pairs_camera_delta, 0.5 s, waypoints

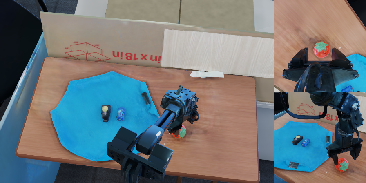R 119 91 1006, 3 50 87, -76 57 -31, 49. Camera 965, 0 -52 -85

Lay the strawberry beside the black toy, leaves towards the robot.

position x=-2 y=+18 z=+34 rotation rx=-0.1 ry=-0.4 rz=-0.6 grip=+1
